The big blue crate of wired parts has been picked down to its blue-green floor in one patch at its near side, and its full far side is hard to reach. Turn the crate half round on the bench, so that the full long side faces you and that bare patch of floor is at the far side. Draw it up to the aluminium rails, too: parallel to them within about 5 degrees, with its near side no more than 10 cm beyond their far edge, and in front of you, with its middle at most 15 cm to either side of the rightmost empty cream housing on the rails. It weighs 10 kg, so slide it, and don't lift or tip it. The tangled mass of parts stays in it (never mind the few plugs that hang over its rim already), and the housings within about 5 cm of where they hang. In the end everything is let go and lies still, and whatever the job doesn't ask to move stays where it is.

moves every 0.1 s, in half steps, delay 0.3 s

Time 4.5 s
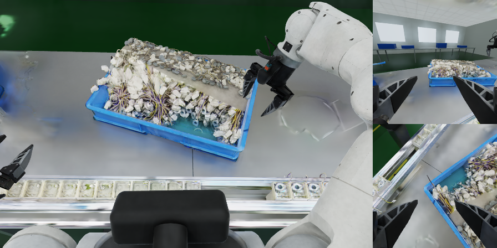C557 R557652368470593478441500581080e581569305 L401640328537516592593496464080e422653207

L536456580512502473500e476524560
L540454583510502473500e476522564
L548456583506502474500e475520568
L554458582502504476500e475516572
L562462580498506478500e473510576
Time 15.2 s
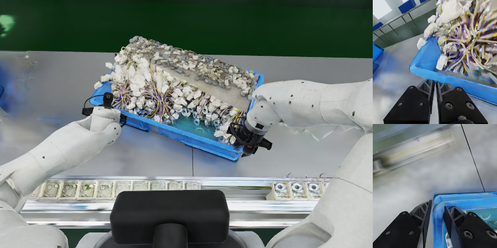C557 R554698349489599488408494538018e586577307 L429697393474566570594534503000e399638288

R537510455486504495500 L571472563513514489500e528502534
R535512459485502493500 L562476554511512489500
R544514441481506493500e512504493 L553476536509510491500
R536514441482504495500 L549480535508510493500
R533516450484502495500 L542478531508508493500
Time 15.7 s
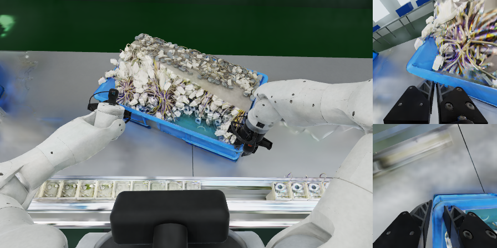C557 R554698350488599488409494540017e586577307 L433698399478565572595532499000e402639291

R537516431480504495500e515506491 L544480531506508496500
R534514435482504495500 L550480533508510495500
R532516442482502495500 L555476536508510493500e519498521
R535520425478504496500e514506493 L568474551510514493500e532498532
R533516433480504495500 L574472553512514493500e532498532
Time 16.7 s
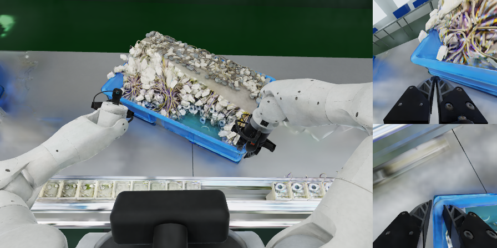C557 R555696350484598486413492548016e588577306 L439699405482564574594534493000e405639294

R543522425478502496500 L590460552511514489500
R563534391469500492500e523510488 L636446585517522483500e560492556
R545524427480502495500 L592456552511514489500
R500500500500500500500 L500500500500500500500
R500500500500500500500 L500500500500500500500
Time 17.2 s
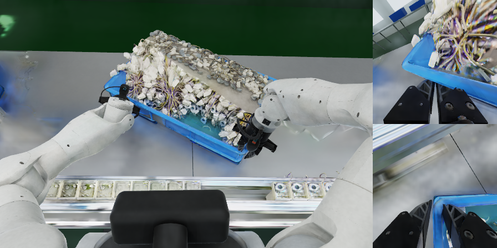C557 R557696346481596481415493552018e588577305 L438702405480565573593536493000e409640297

R513510481494500496500 L521494515504506496500
R507506491 L504496506
R504504498 L492500499e498498498
R504502498
R504502498
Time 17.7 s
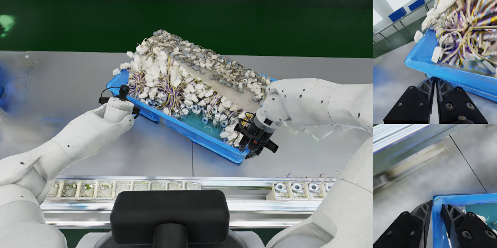C557 R557696347481596481415494552015e588578305 L439701407482565574593535491000e409640297

R500506496 L496492500
R496510496498498498500 L490482505
R494512496 L487476509
R494508498 L489476511502500498500
R504506494498498500500 L503482508504500496500
R511506485 L513484507
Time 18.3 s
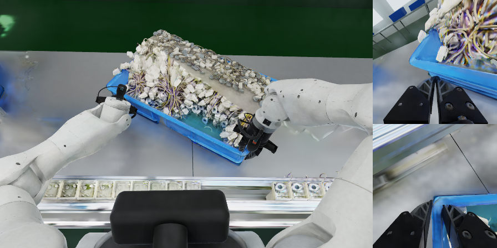C557 R557697346482596480415495552015e588578306 L437699407482565574593535491000e408639297

R513508481498498498500 L519486509504502496500
R515510479496498496500 L521488511504504496500
R518510473492498497500 L523488514504504498500
R524512468490500497500 L527488518504504498500
R526512466488500497500 L536488524506506496500
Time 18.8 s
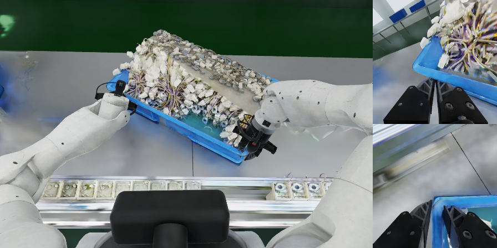C557 R557698346482596480414494551016e588579306 L439696409485564575594533491000e407638297

R530512464488500495500 L553482534508510493500e523498520
R529512462488500495500 L548482529508508493500
R531512460486500495500 L578474553511514489500e536498532
R535514457484500495500 L565480538509512491500
R544514445479502493500e512510495 L603470565513518487500e547496541
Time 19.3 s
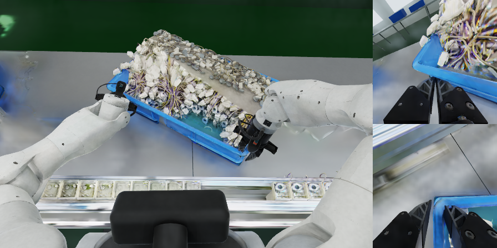C557 R557698346481596479415494552019e588579306 L439697409485564575593534490000e408638297

R544516441479502493500e514508493 L579476543509514491500
R542516443482502495500 L626466575515522485500e560494550
R566522409469504492500e523512488 L618466560511520487500e553492544
R555518424475504494500e521512488 L602474553509516491500
R560522414474502494500e525510486 L642462580515522483500e574494555
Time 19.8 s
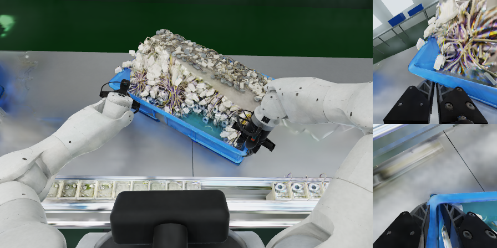C557 R556697346478595478416494554018e587579307 L442698413487563577593534487000e411639300

R551520430480502495500 L601468543509516489500
R500500500500500500500 L500500500500500500500
R500500500500500500500 L500500500500500500500
R519508481492498497500 L517490509504504494500
R510506493 L508490503
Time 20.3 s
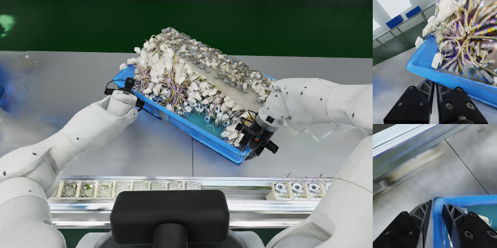C557 R555696348475594478418492557016e588580307 L444700415487562577592537486000e414639302

R504504500e500502502 L494496500e496498498
R504502498
R504502498
R504502500
R500504498 L490496501
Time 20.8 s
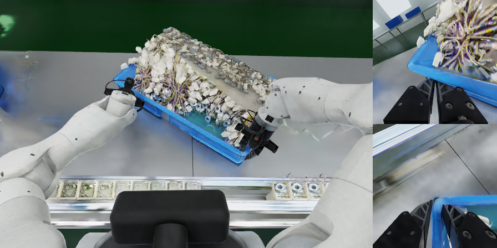C557 R557696346476594474418495556015e587580307 L446699416490562578593534485000e413638302

R496506498 L480492503
R494506498 L474488506
R494506500498498498500 L482490505
R502506494 L498490506502502498500
R509506485500498498500 L514488505
R511506481 L519486507502502498500
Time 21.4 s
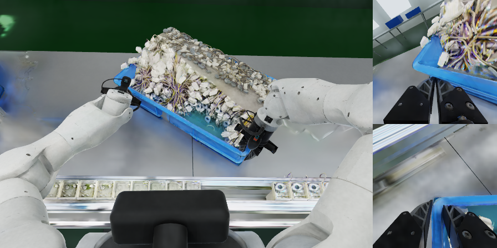C557 R557698346478594474417496556015e587581307 L442697417490562578593534485000e412637301

R512506477496500498500 L521486509
R516508473492500497500 L525488512502502498500
R522508468492500497500 L531490516504504496500
R526510464490500497500e514508493 L541486519506508496500
R529510462488500495500 L552480520508510495500
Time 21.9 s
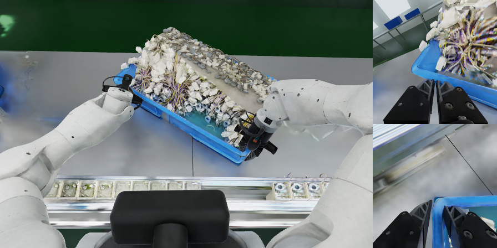C557 R557698346478594476418495556017e588581307 L445696418491562578593533484000e413637302

R530510464488500495500 L564476530510512493500e525496520
R527512462488500495500 L577474535509514491500e530496522
R533512456484500495500e510510495 L587472540509516491500e538496525
R535512455484502495500 L583474534510516493500
R529514456486502497500 L608466549513520491500e548494533
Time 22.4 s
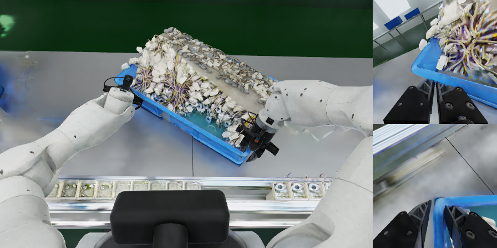C557 R557698345477594475419496558018e589581306 L445698419491562578592535483000e414637303

R536516441482502497500e519512491 L597472535509516491500
R533514450484500497500 L636458557515522487500e561494540
R536516441482498495500e517512491 L623460541511520489500e548492531
R530514448486498495500e519512491 L663450563515526485500e569492545
R500500500500500500500 L500500500500500500500
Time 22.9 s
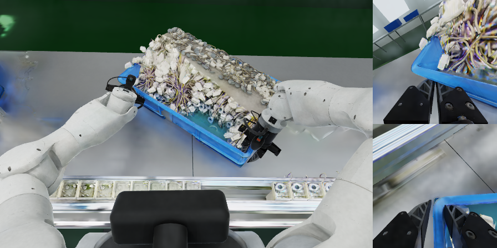C557 R559697344475593473421496561018e590582306 L441700418488562578591538484000e416637304

R500500500 L500500500500500500500
R503500488 L489498493
L477502494
R498498500
R498498500
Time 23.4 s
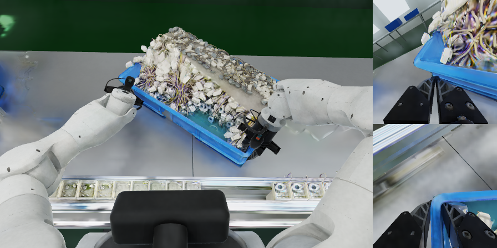C557 R559697346475593474421496561015e589582307 L443700419488561578591539483000e416638304

R496498500
hold
R490498497498500500500 L510494499
R485498493 L522486498500502498500
R485500493 L532482502
R490500499 L525484506502502498500
R499502492498496500500 L523486506504502496500
R505504484 L521486507
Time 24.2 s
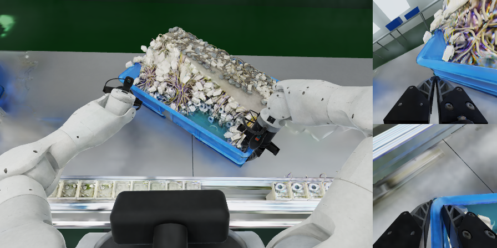C557 R558697345475593474421496562015e589581306 L444699418488562578591539483000e415637303

R507506479496496498500 L523486506502502496500
R508506477 L523488508504504494500
R510508473494498498500 L527488512504506494500
R514508469492498499500 L531490514504506496500
R518510467488498499500 L541486517506508496500
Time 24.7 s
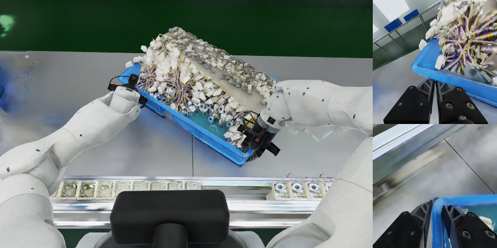C557 R558697344476594474421496561015e589581306 L449696420491561579592536482000e416637304

R519510461486498499500 L564484530508512493500e529496520
R521510460488498497500e514512493 L568484527508512493500e529496520
R523510458486498497500e516514493 L583476540509516491500e540494525
R527512452484496497500e512514497 L597474541509520491500e544492529
R531512454484498497500 L585476536511516491500
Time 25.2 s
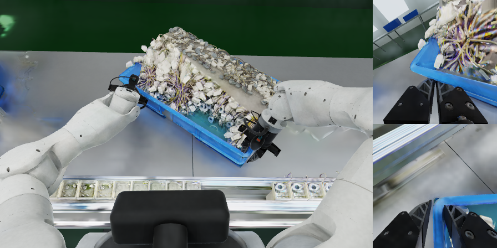C557 R558697344474593474422496562019e590581306 L450697420492561579591536482000e416638304

R500500500500500500500 L500500500500500500500
R500500500500500500500 L500500500500500500500
R502502494 L519494521506506496500
R504502494 L502498506
R504502496 L490498501
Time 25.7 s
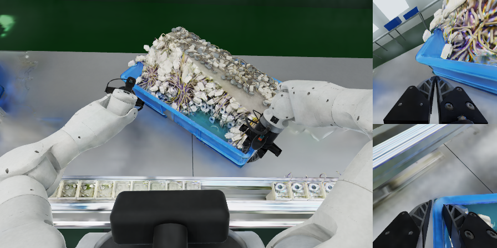C557 R559696344472592472422495563017e591582305 L447700419490562578591537482000e416638303

R504502496
R504502494
R504502494
R496504500 L496492502
R490506507498498498500 L494486504502502498500
R500508498498496496500 L502484506
R507508487 L512486505502502498500
